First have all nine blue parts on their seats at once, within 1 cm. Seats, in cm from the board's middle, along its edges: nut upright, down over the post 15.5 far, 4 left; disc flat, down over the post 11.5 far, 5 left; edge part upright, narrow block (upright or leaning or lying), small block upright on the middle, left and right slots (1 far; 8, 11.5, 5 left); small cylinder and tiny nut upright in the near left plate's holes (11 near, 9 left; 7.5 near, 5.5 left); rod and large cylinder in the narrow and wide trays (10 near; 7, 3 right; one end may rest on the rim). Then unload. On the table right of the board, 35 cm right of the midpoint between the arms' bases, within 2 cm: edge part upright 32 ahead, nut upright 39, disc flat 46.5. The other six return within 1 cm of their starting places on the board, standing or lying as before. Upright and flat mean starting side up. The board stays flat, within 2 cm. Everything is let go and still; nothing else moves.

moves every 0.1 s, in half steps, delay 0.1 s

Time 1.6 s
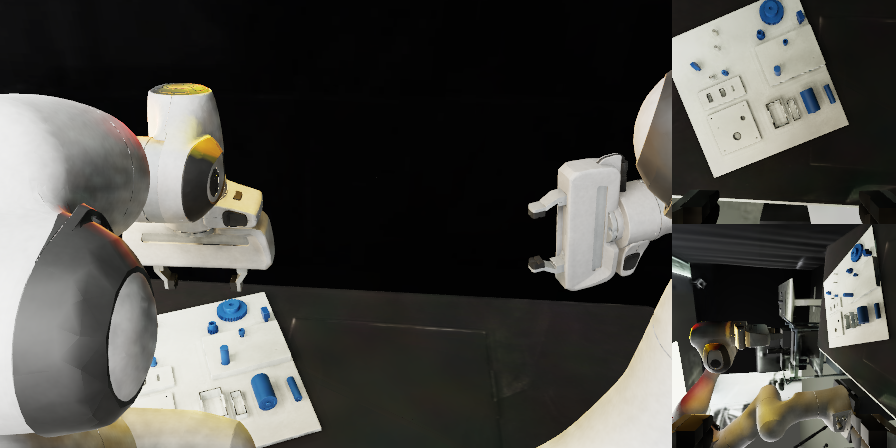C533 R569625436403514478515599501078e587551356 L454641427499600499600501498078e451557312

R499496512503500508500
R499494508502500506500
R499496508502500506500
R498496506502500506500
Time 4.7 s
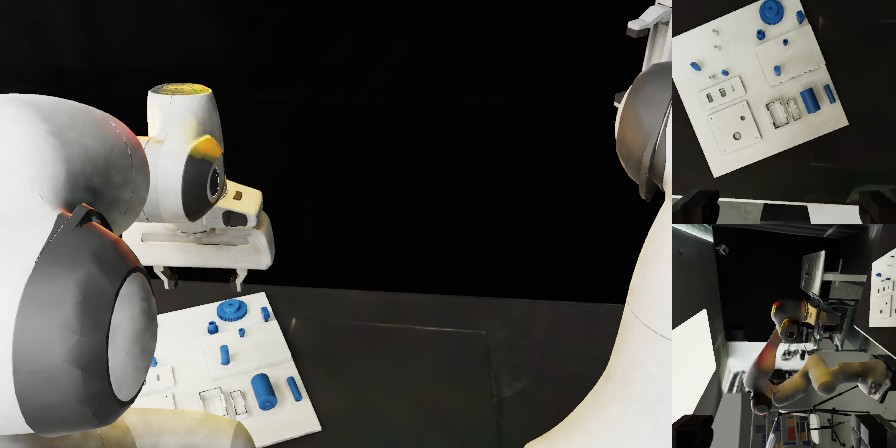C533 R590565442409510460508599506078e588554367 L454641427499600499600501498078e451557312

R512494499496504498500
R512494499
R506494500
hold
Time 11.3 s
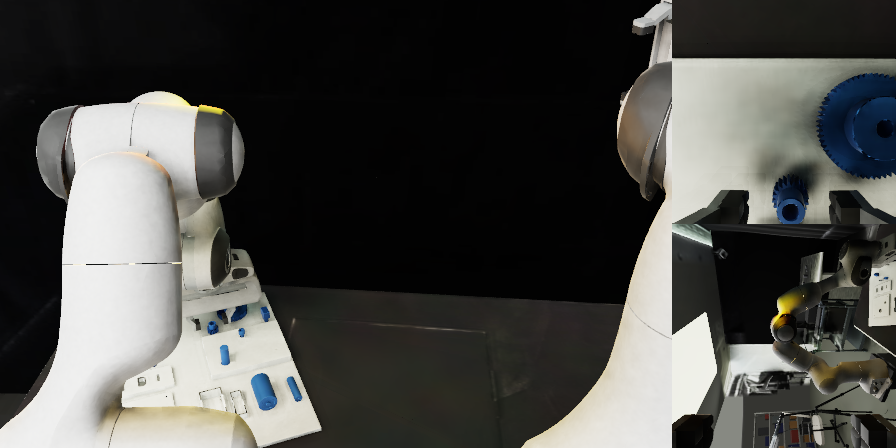C533 R592565442408510461509600504078e589554367 L439713488499600500593501536041e448579409

L502500498500502498484
L500502498500502500484
L500502496500502500484
L500502496500502500490
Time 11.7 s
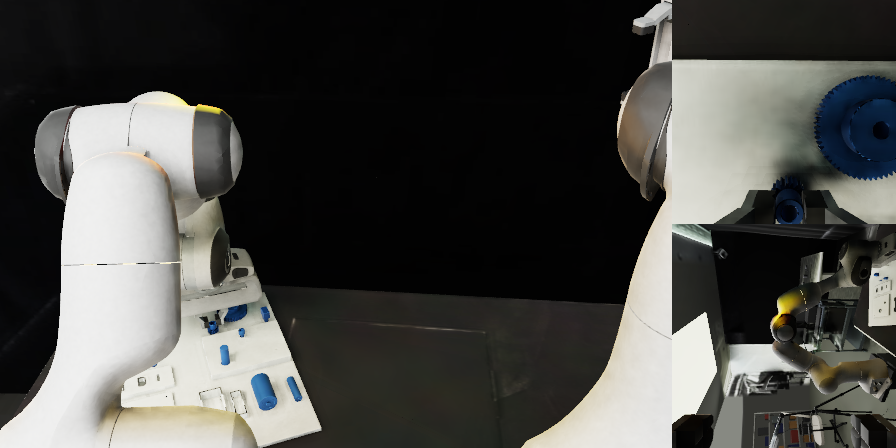C533 R592565442408510461509599504078e589554367 L439713488500600500593500537015e447579409

L500502496500502500494
L500502496500502500490
L500502496500502500494
L500502496500500500494
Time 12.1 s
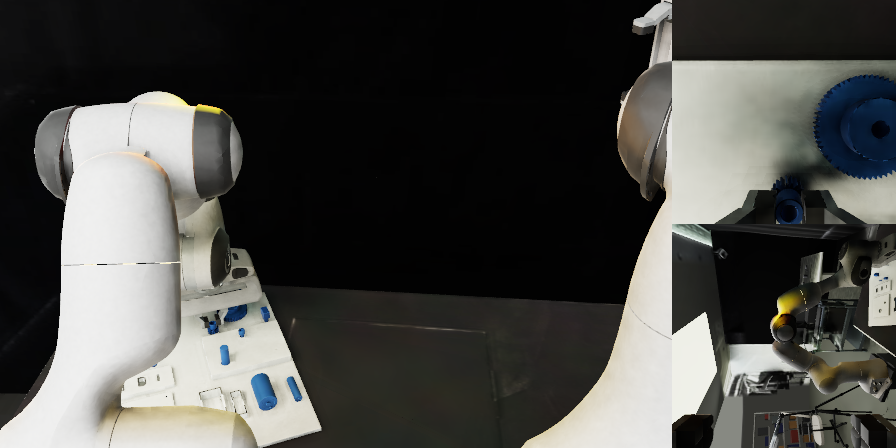C533 R592565442408510461509599504078e589554367 L439713488500600500593500536014e447579409

L500482496500500500494
L500462496
L486442497
L472424498
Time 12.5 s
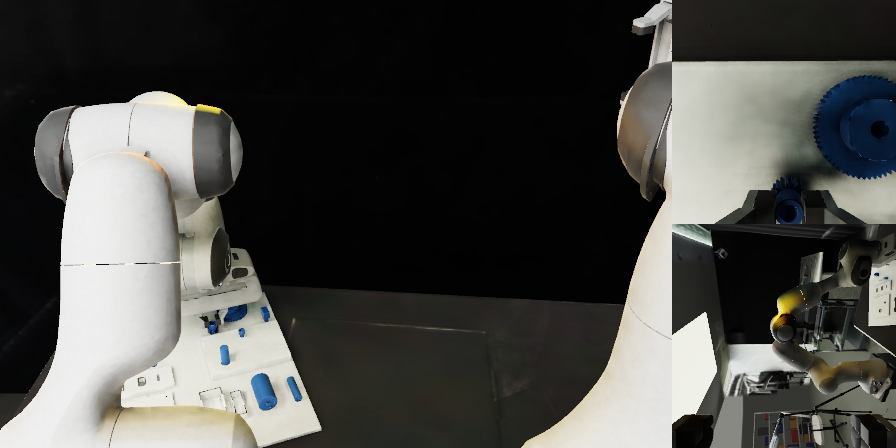C533 R591565442408510461509599504078e589554367 L439713489500600501594500535014e447578408

L430418497
L392420498
L367442498496498500490
L360464501
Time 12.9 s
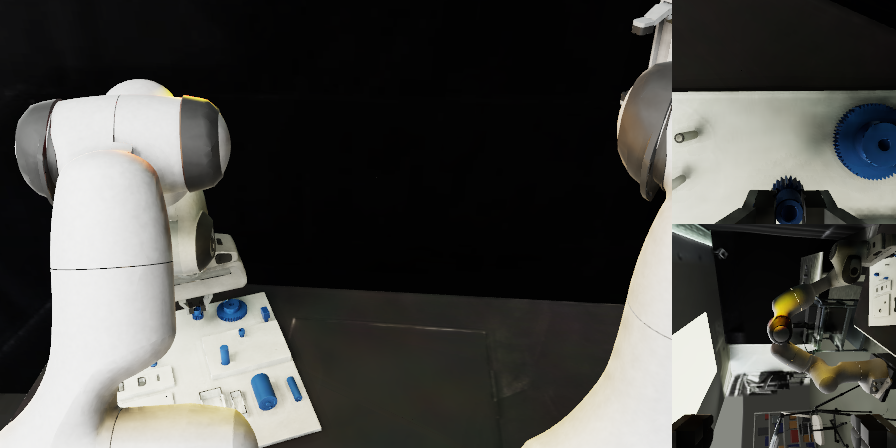C533 R591565442408510461509599504078e589554367 L429705490500600502594499535014e444575405

L388490505
L418506508
L459522511
L485534515
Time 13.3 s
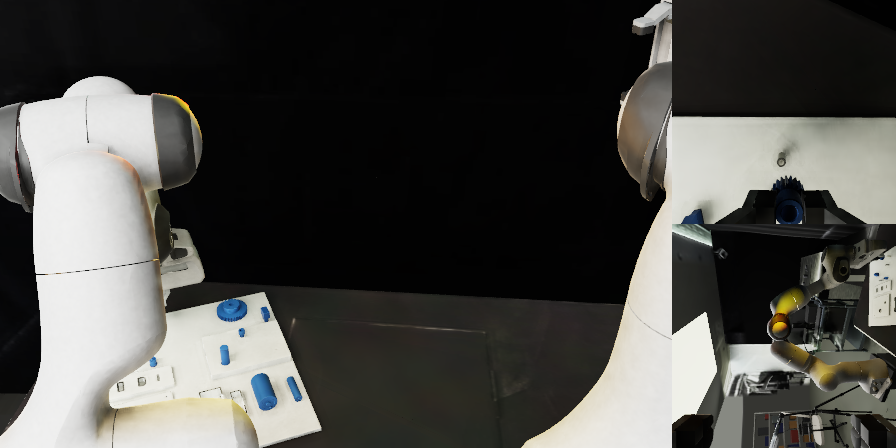C533 R591565442408510461509599504078e589554367 L411703488500600502593499536014e437575404

L497526516
L499514516
L499502518
L499494516
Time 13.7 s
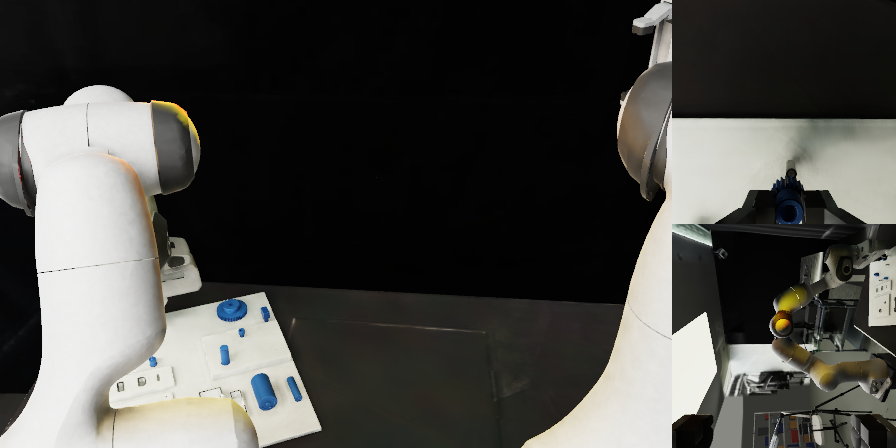C533 R591565442408510461509599504078e589554367 L410707488501600500593500536014e436578406

L499490516
L499492514
L501492512
L500496506
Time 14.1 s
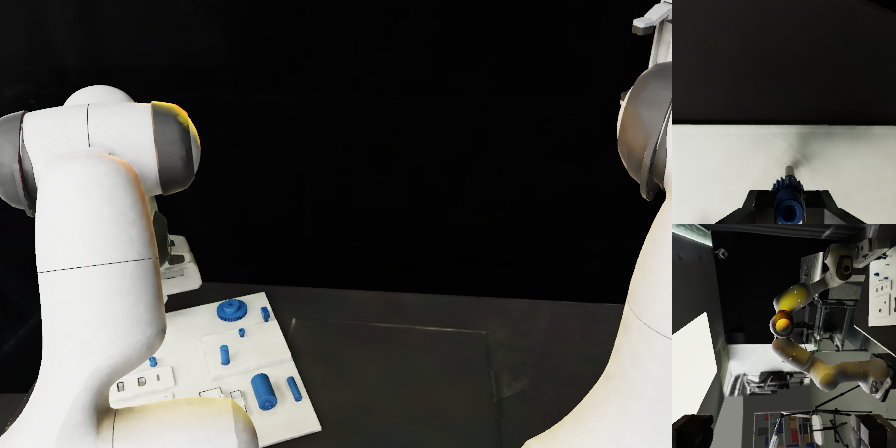C533 R591565442408510461509599504078e589554367 L410707490500600501593499536014e436578406

hold
hold
L498502498
hold
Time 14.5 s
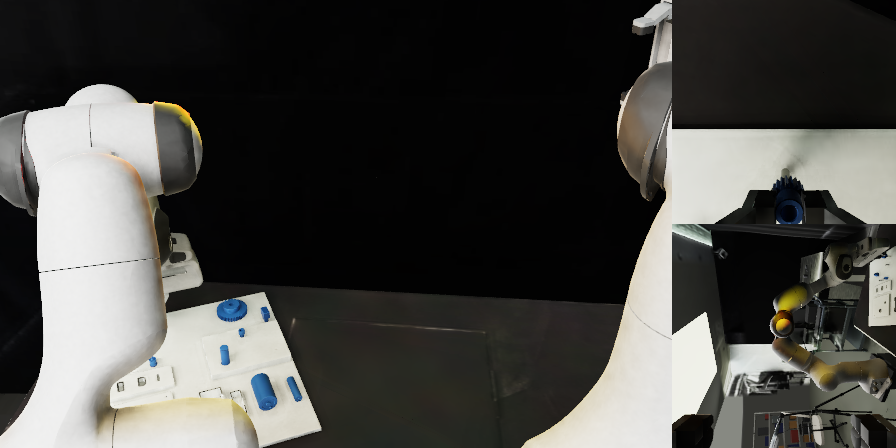C533 R591565442408510461509599504078e589554367 L410706490500600500593500536014e436578406

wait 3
L500502500e498502500
L498508500e498506504
L498512502e496508506
L498510502e498508506
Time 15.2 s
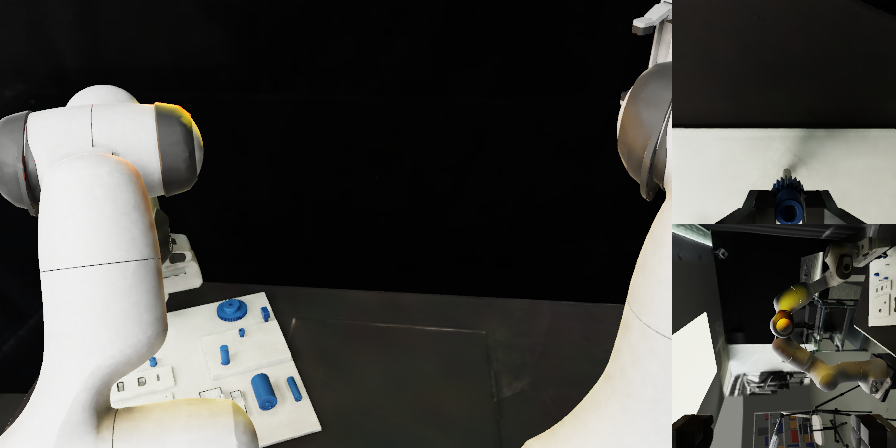C533 R591565442408510461509599504078e589554367 L410707490500600500593500536014e436579407

L498506502
L498504502
hold
hold
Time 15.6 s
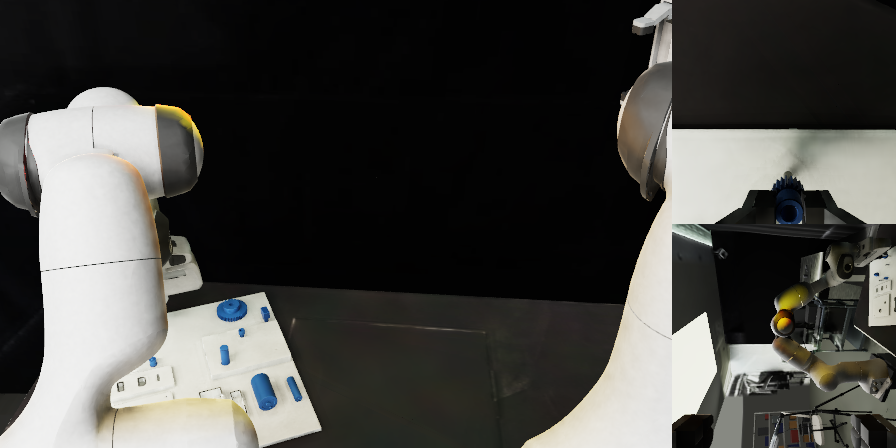C533 R591565442408510461509599504078e589554367 L410708490500600499593500536014e436580407

hold
L500502502
hold
L500504502
L500506502
L500506502
L500506502
L500508502
L500508502
L500508502
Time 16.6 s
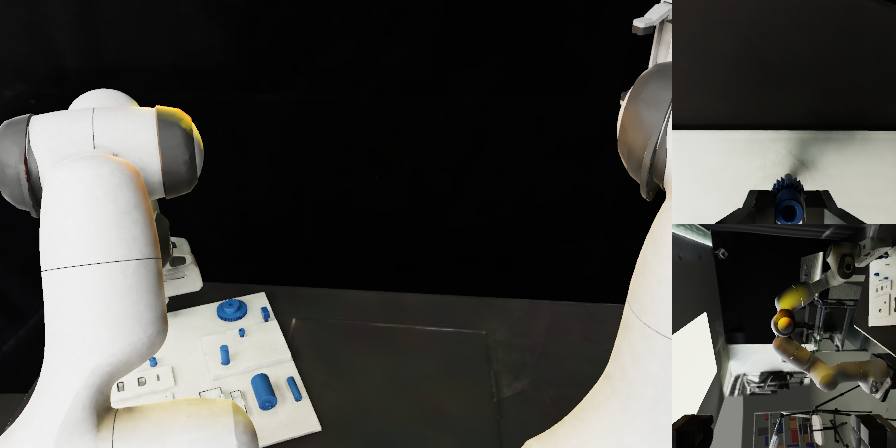C533 R591565442408510461509599504078e589554367 L410709490500600499593500536014e436580408

L500510502
L500512502
L500512502
L500514502
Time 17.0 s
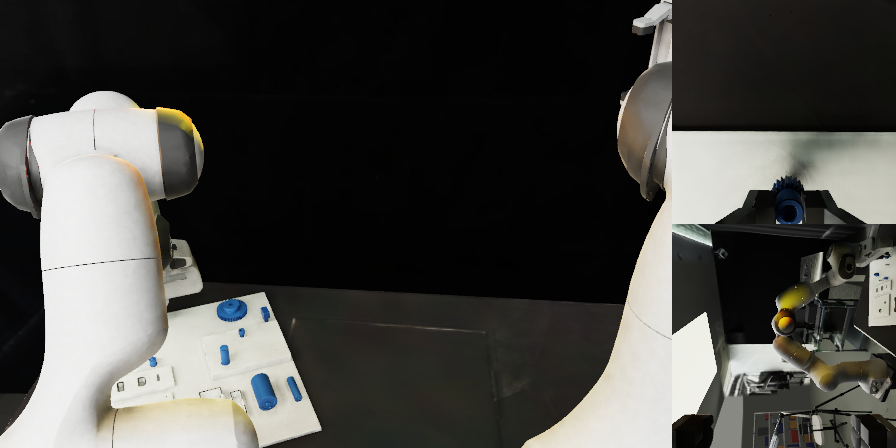C533 R591565442408510461509599504078e589554367 L410710490500600499593500536014e436581408

L500514502
L500514502
L500514502
L500510502
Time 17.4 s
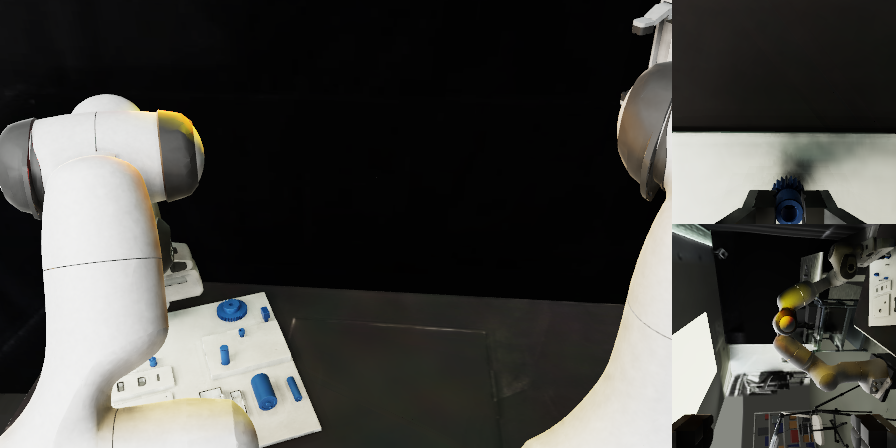C533 R591565442408510461509599504078e589554367 L410712490500600499593500536014e436582409

L500506502
hold
hold
hold
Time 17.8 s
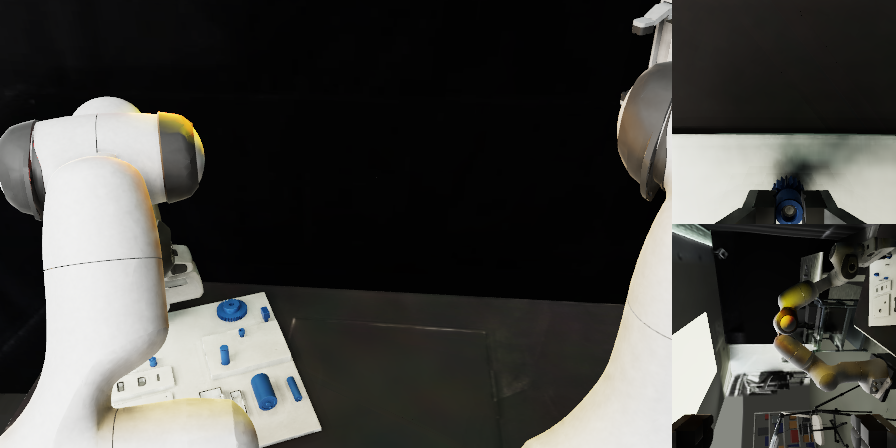C533 R591565442408510461509599504078e589554367 L410713490500600499593500536014e436583410

hold
L502496502500500500536
L502494502500500500536
L502474500500500500530
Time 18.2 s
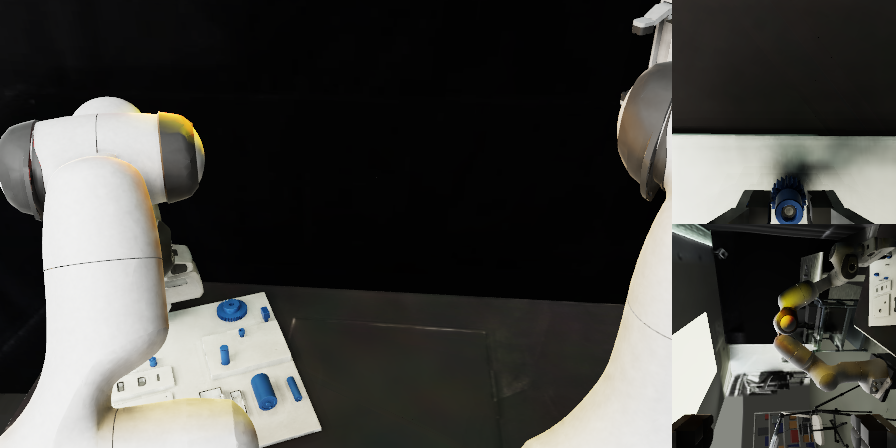C533 R591565442408510461509599504078e589554367 L410713491500600500593500536031e436583410

L502454500500500500508
L516444501
L532434501
L571438509
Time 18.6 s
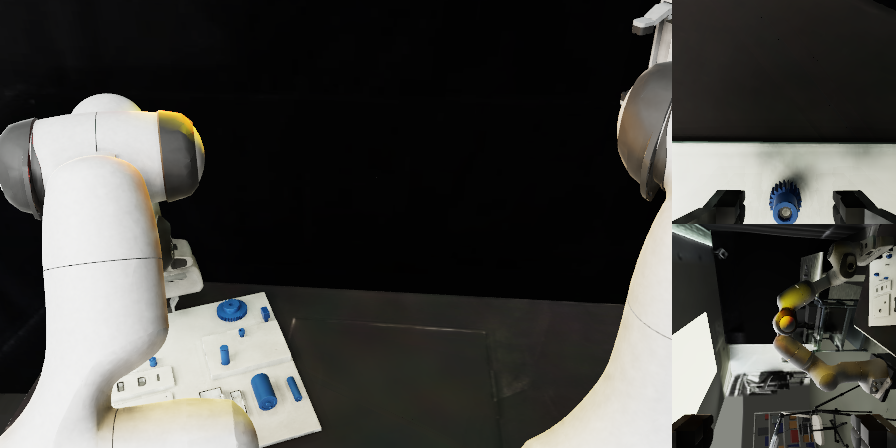C533 R591565442408510461509599504078e589554367 L410710493499600501593500536049e437582409

L603444514
L634460522
L651474526
L639490527
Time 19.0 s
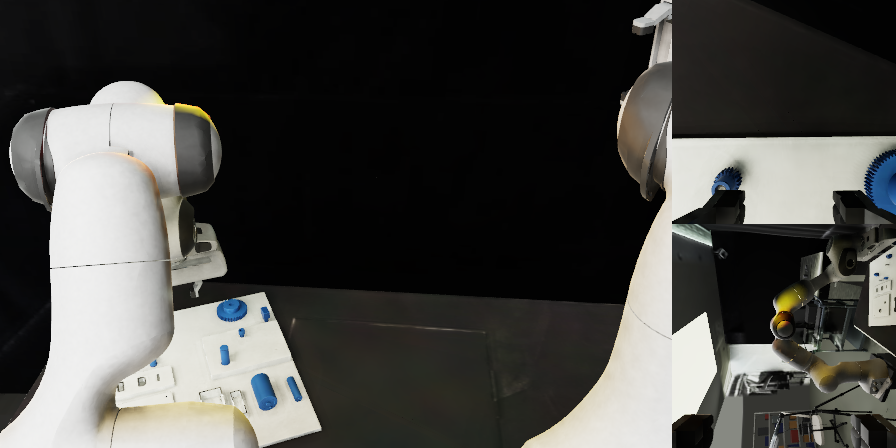C533 R591565442408510461509599504078e589554367 L424704497500600502594499535049e442579408

L622502525
L586516519
L557528516
L527524508
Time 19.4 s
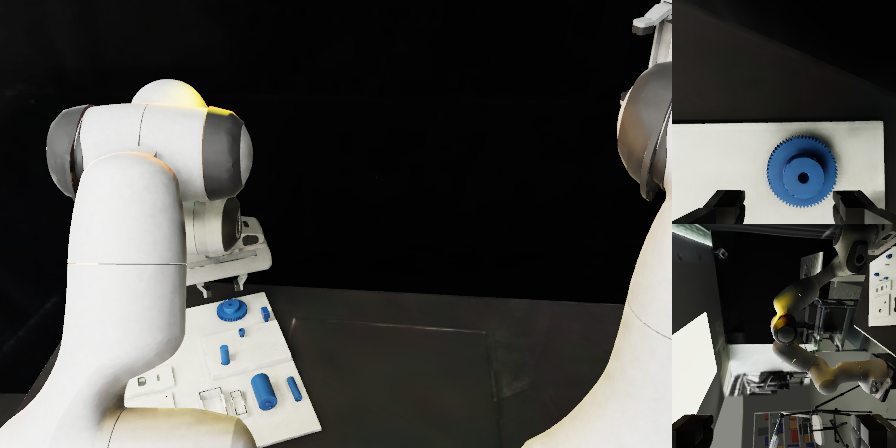C533 R591565442408510461509599504078e589554367 L444704502500600502594499534049e450580409

L506516504
L498506502
hold
L496496498
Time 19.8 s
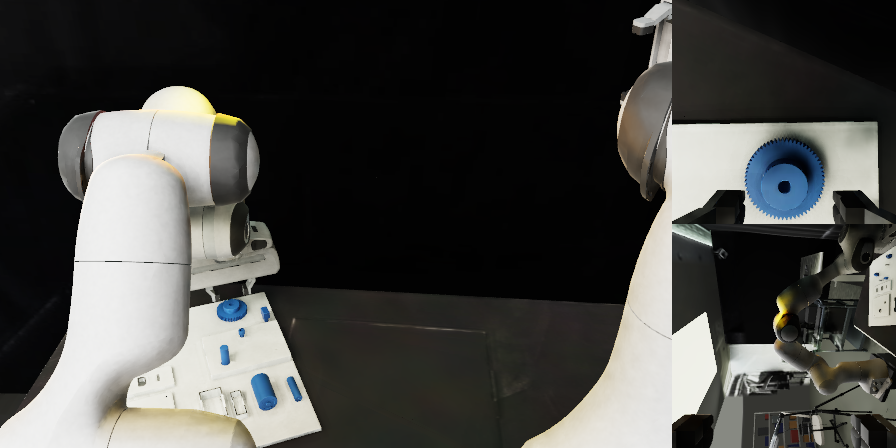C533 R591565442408510461509599504078e589554367 L447707503500600501594499534049e451582411

L496496496
L496498496
L496498496
L498498496
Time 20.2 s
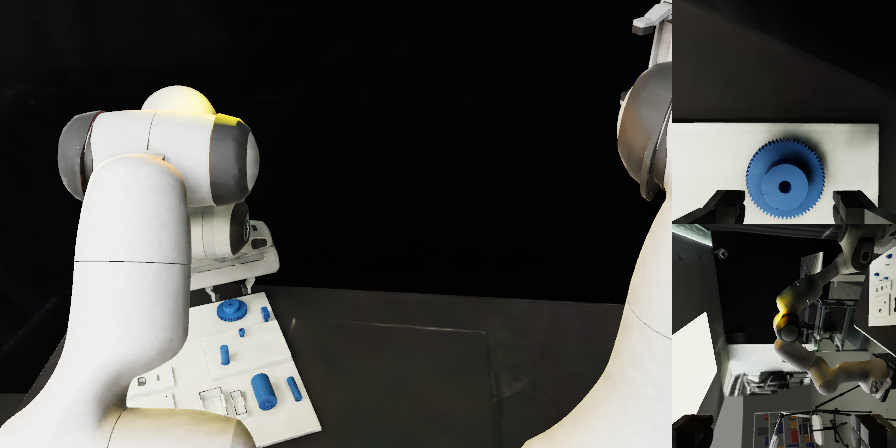C533 R591565442408510461509599504078e589554367 L446706503500600500593500536049e451582411

hold
hold
hold
hold
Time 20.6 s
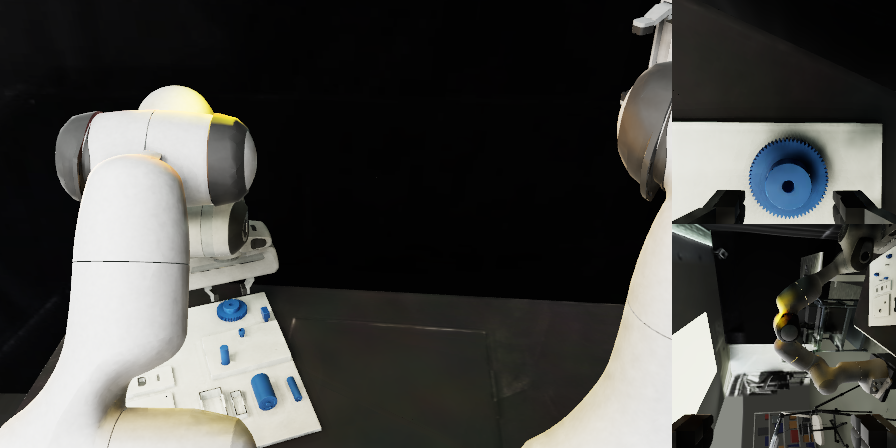C533 R591565442408510461509599504078e589554367 L446707503500600500593500536049e451582411

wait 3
L500508498
L500516498
L500526498
L500536498
L500538500
L500538502
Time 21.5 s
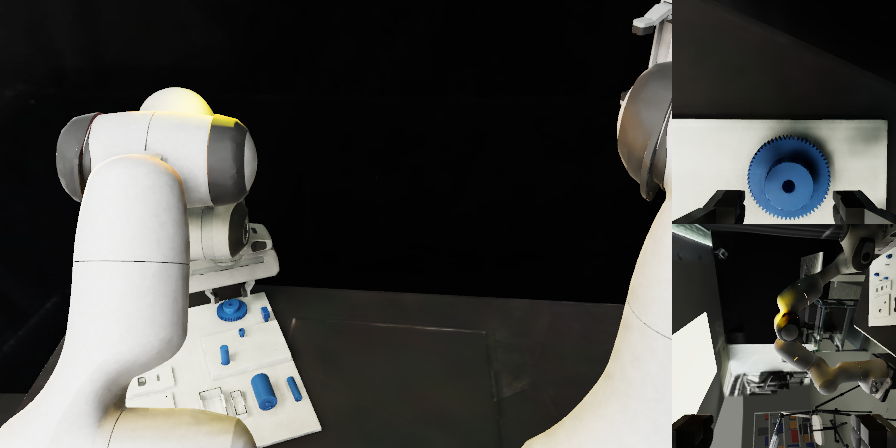C533 R591565442408510461509599504078e589554367 L446708502500600498593501536049e451583412

L501532508
L499526510
L499518512
L499514512
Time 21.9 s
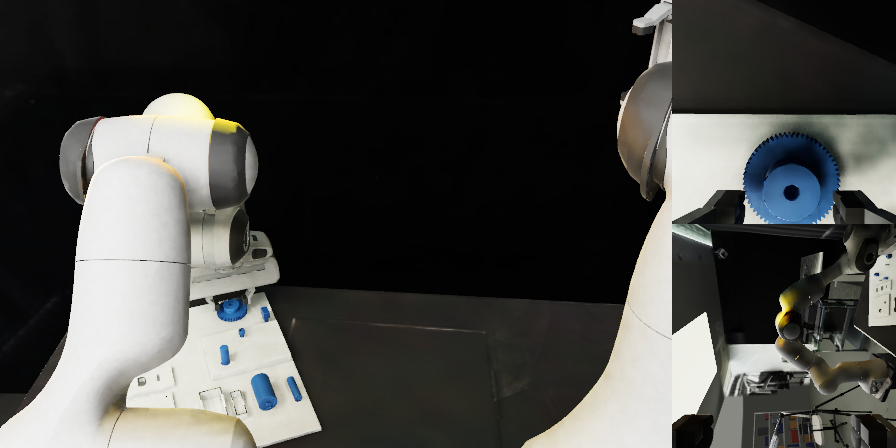C533 R591565442408510461509599504078e589554367 L446712501500600498593501536049e451585413

L499512512
L499510512
L499510510
L498508506
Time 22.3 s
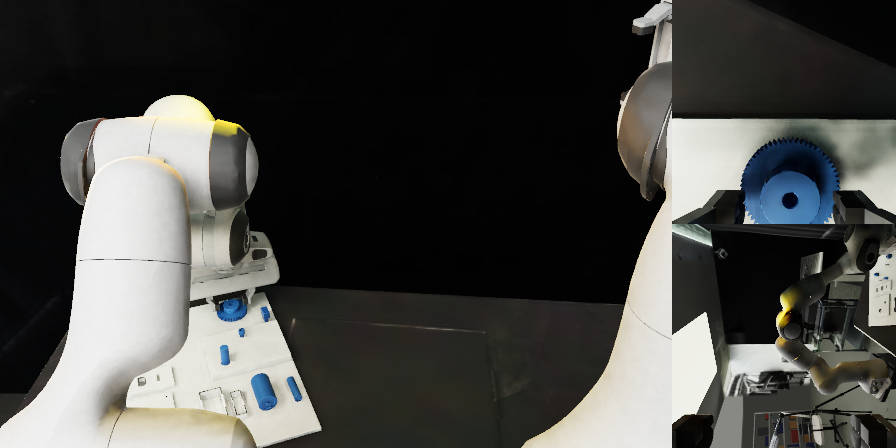C533 R591565442408510461509599504078e589554367 L446712502500600499593501536049e451585414

L500506504
hold
hold
hold
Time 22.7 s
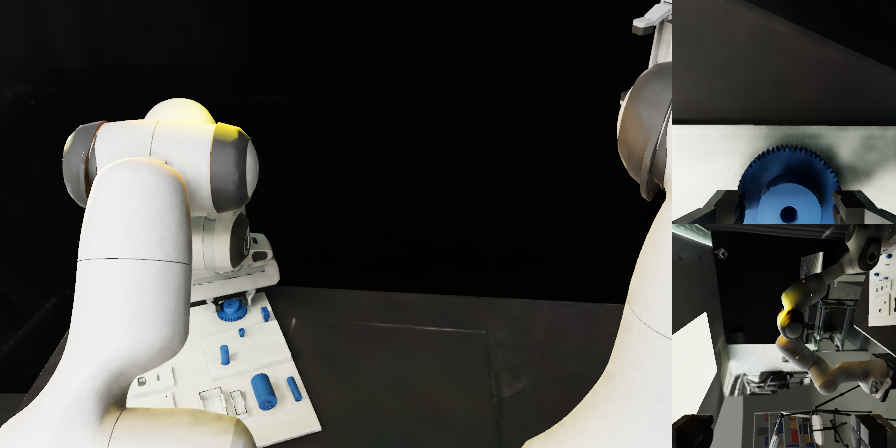C533 R591565442408510461509599504078e589554367 L446714502500600500593500536049e451586414

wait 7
L500498498500502500492
L500498498500502500492
L500498498500502500484
L500498498500502500484
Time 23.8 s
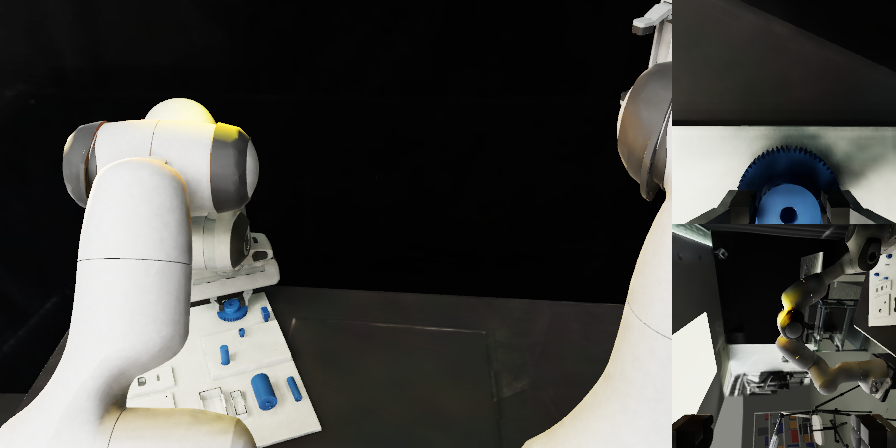C533 R591565442408510461509599504078e589554367 L446714503500600500593500536035e451586414

L500498498500502500484
L500498496500502500484
L500498496500502500492
L500498496500502500492
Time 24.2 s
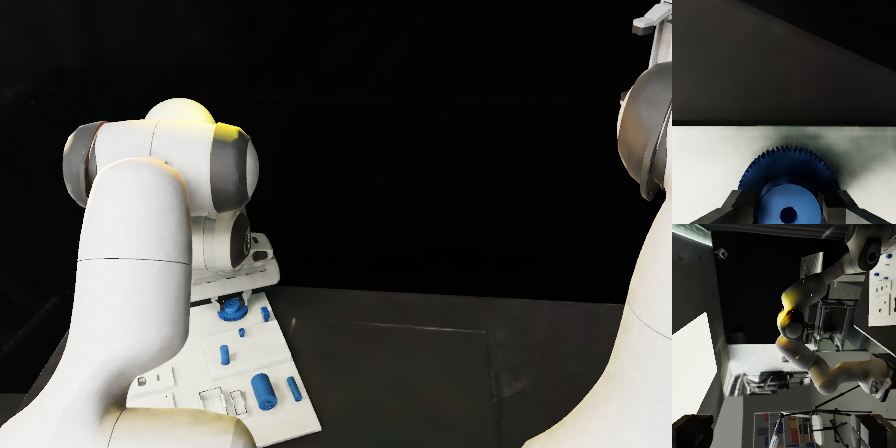C533 R591565442408510461509599504078e589554367 L446714503500600500593500536033e451586414

L500478496500502500492
L500458496
L489436491
L480422481
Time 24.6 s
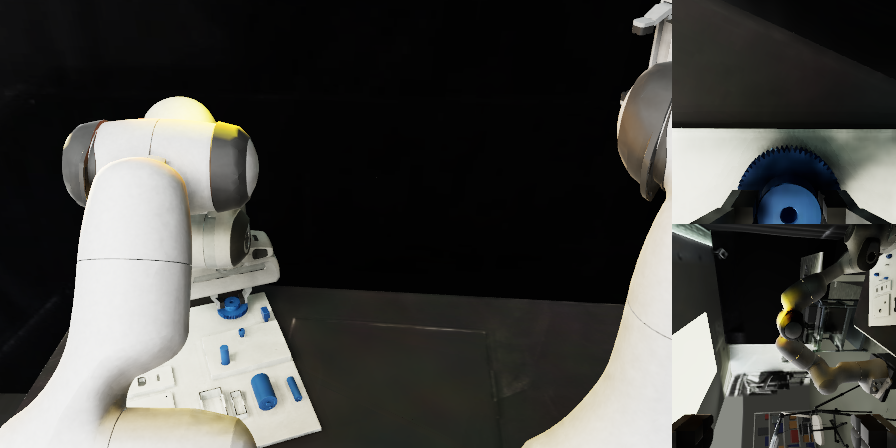C533 R591565442408510461509599504078e589554367 L446712503500600501593500536033e450585413

L442412454
L410410431
L372432404
L349454387496500500490
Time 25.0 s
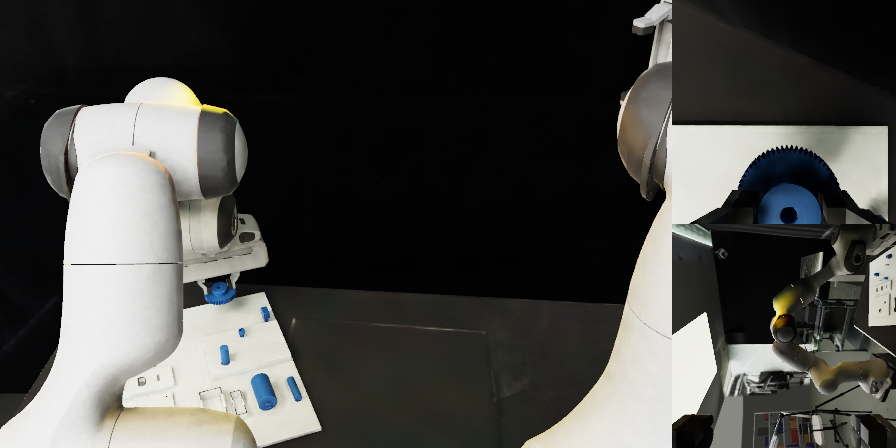C533 R591565442408510461509599504078e589554367 L439701500500600502593500536033e448578408

L357490387
L374518398
L414538424
L444550450
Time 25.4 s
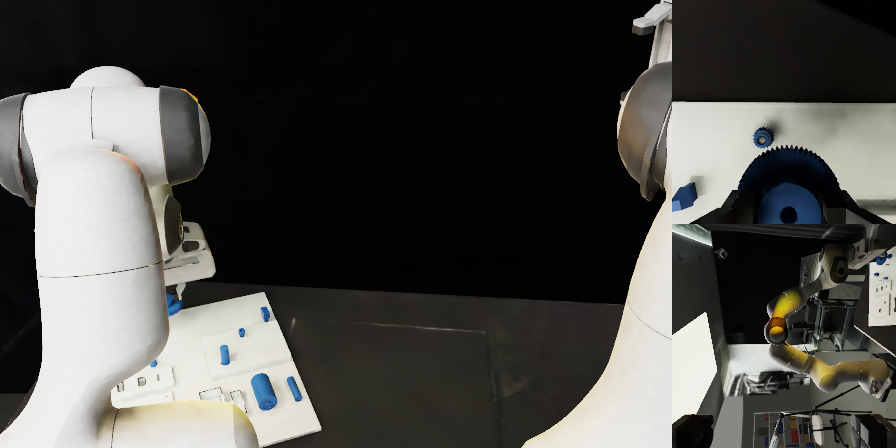C533 R591565442408510461509599504078e589554367 L416698485500600499593501536033e440571400

L476548474
L493548492
L500538504
L500526506
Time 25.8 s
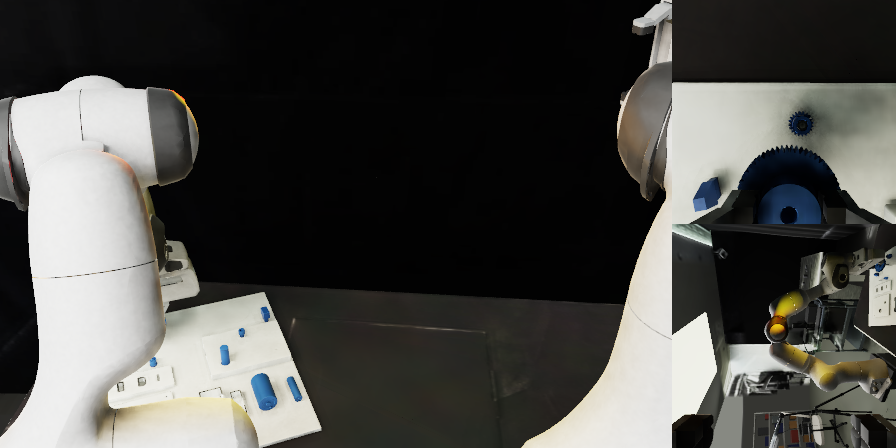C533 R591565442408510461509599504078e589554367 L411704480499600499593501536033e437572400

L501516508
L499510510
L499508510
L499508510
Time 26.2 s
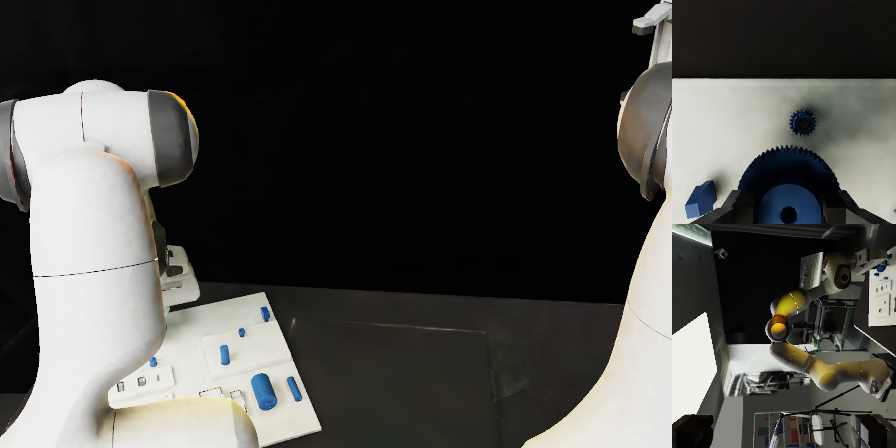C533 R591565442408510461509599504078e589554367 L411706479499600499593501536033e437573402

L501508510
L501508508
L499506508
L498504504
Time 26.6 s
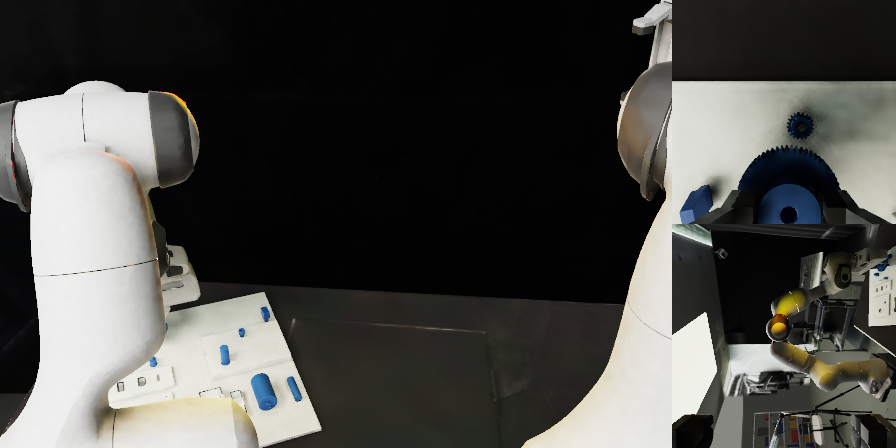C533 R591565442408510461509599504078e589554367 L411706480500600500593500536033e437574402

hold
hold
hold
hold
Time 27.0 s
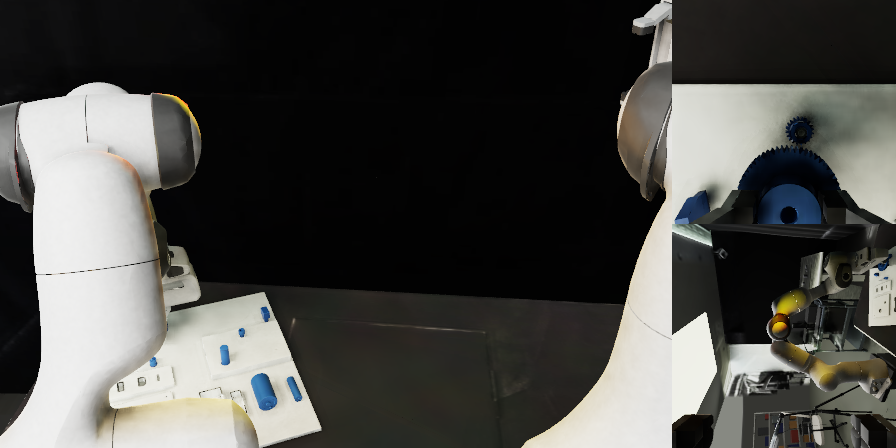C533 R591565442408510461509599504078e589554367 L411707481500600500593500536033e437574403

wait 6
L500500498500498500490e500500500
L500508498500494500490e500502502
L500510496500492500490e498504504
L500510496500494500490e498504504
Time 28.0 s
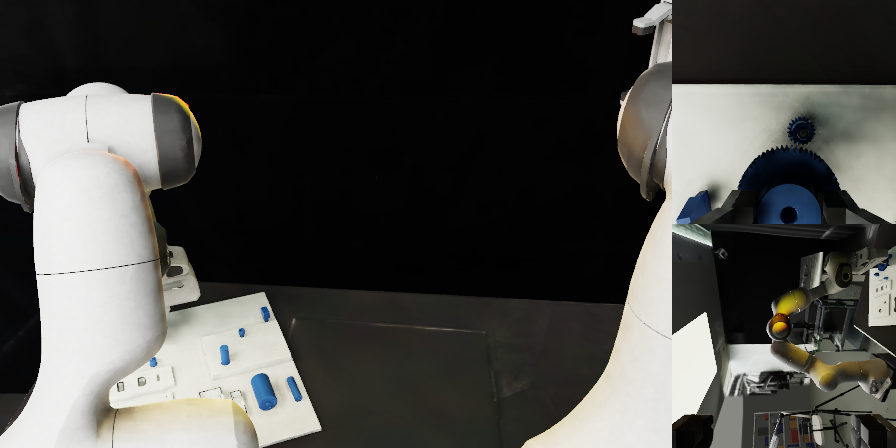C533 R591565442408510461509599504078e589554367 L411707481500600500593500537033e437574403

L502510498500494500490
L502510498
L502510498
L502510498
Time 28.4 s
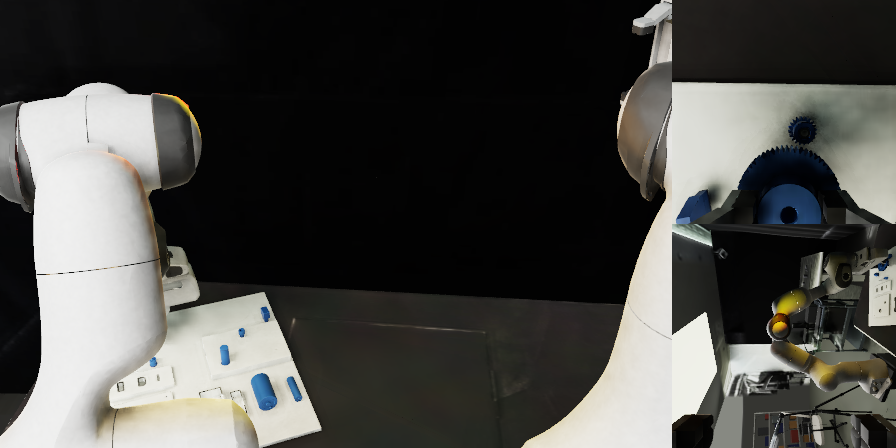C533 R591565442408510461509599504078e589554367 L411707480500600500593500537033e437575403

L502508498
L502506498
hold
hold
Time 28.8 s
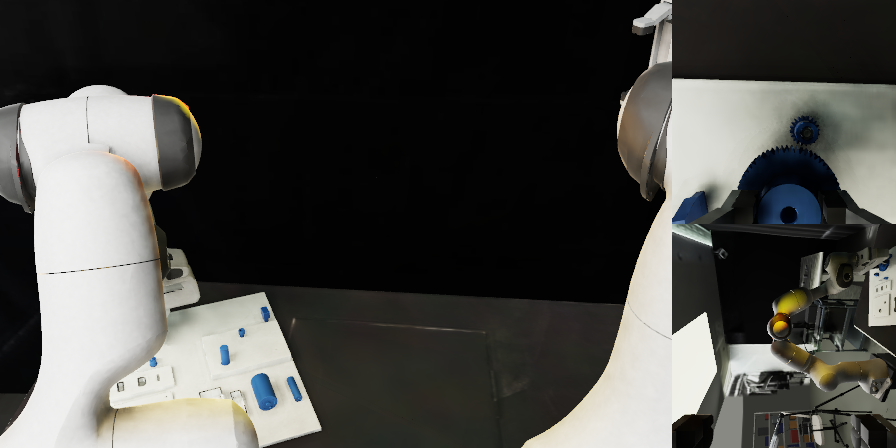C533 R591565442408510461509599504078e589554367 L411709480500600500592500539033e437575404

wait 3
L502500500
L500502500
L500502500
L500504500
L500506500
L500508500
L500510500
L500512500
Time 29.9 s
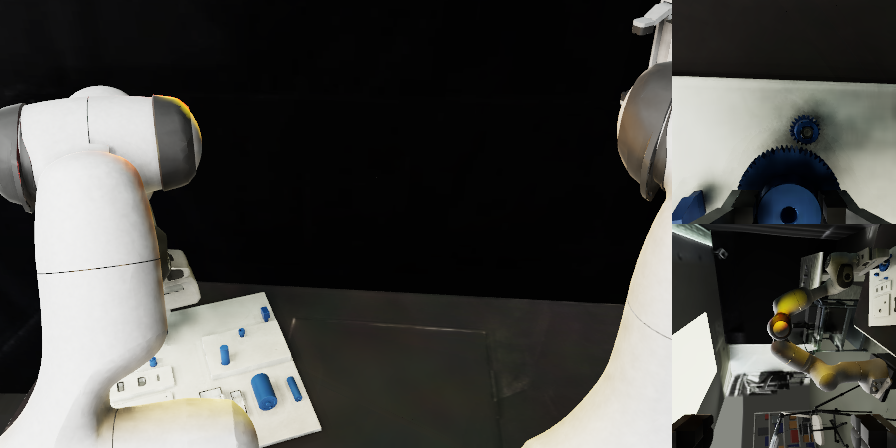C533 R591565442408510461509599504078e589554367 L411709480500600500592500539033e437575404

L500512502
L500514502
L500516502
L500520500
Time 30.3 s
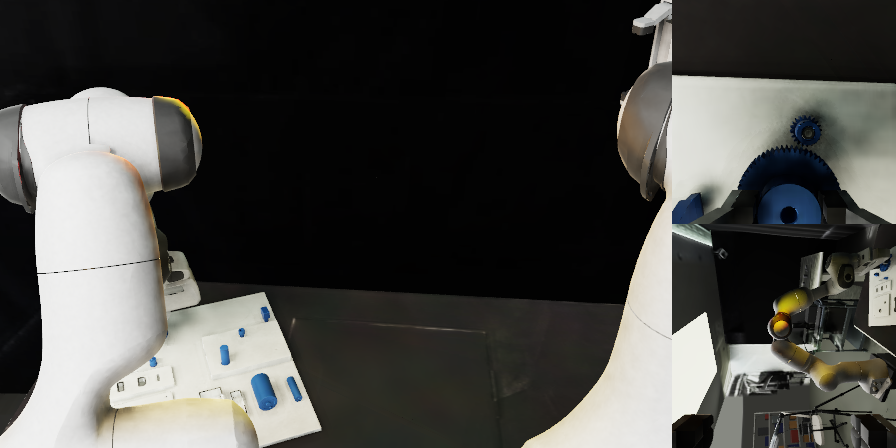C533 R591565442408510461509599504078e589554367 L411710480500600500592500539033e437576404

L500520500
L500522500
L500522500
L500518500
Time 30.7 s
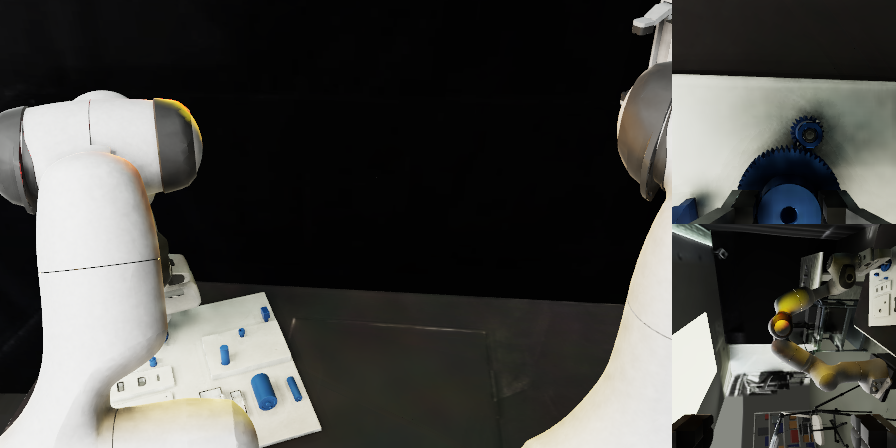C533 R591565442408510461509599504078e589554367 L411712480499600501592500539033e437577405

L500514500
L500512500
L500512500
L500510500
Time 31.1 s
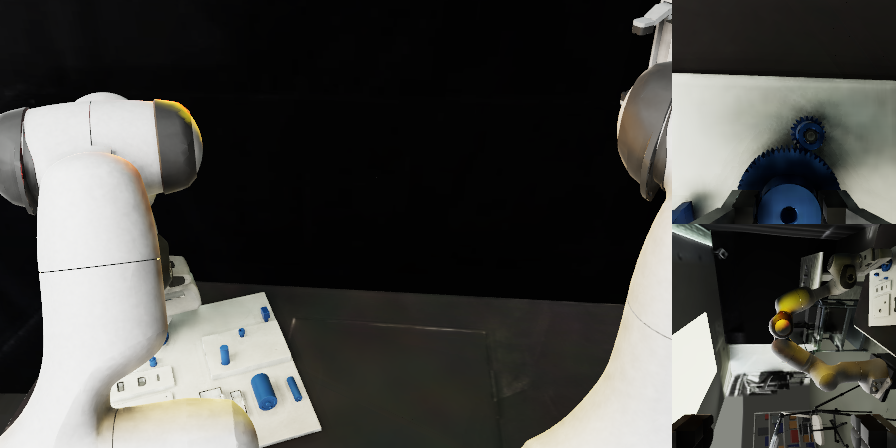C533 R591565442408510461509599504078e589554367 L411712480499600501592500539033e437577405

L500508500
L500504500
hold
hold
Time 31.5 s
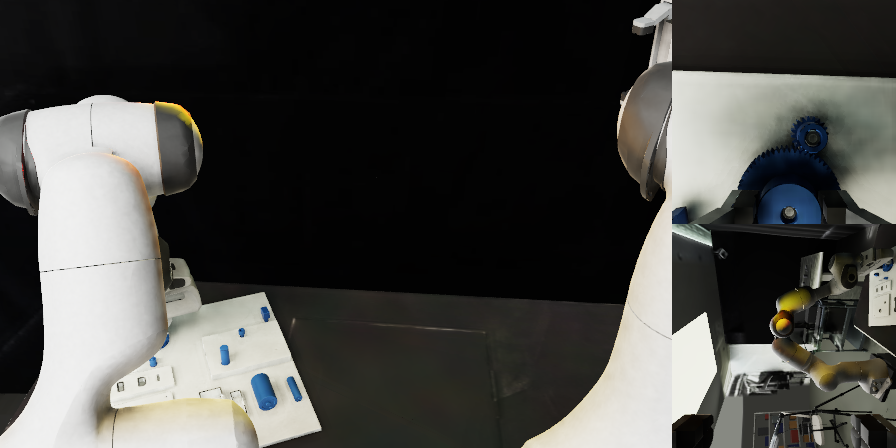C533 R591565442408510461509599504078e589554367 L411714480500600500592500539033e436578406

hold
hold
hold
hold
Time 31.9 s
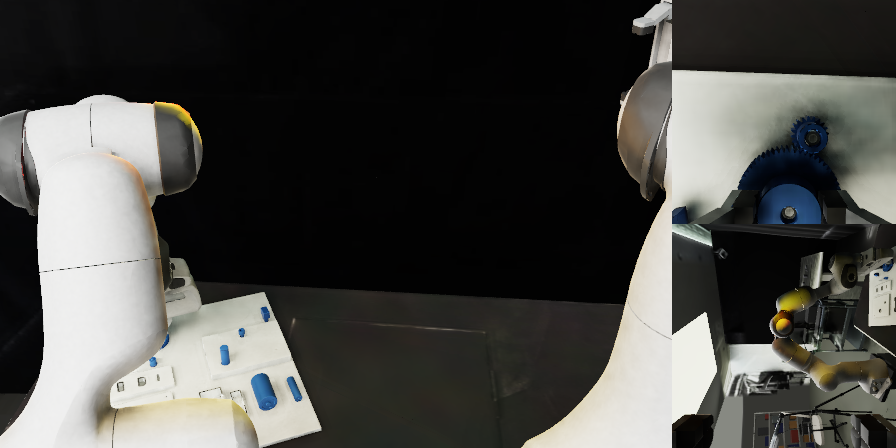C533 R591565442408510461509599504078e589554367 L411714480500600500592500539033e436578406

hold
L500496500500500500514
L500492500500500500514
L500478500500500500511
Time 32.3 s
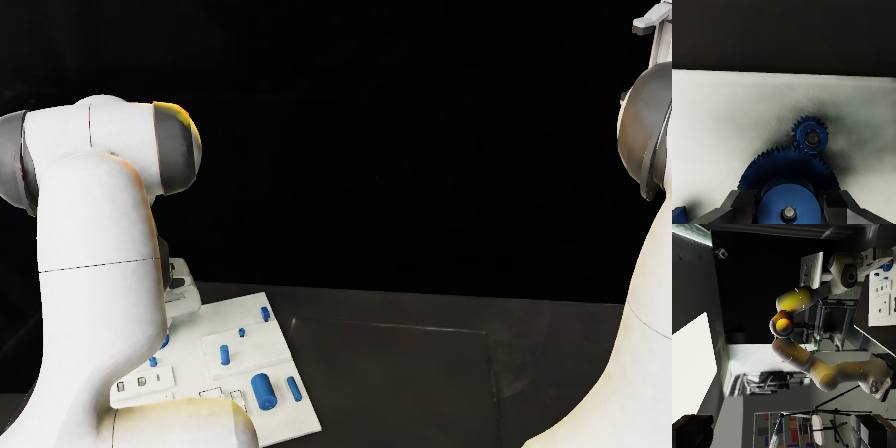C533 R591565442408510461509599504078e589554367 L411714480500600500592500539041e436578406

L498462502
L496440504
L496422502
L481418487502496502500
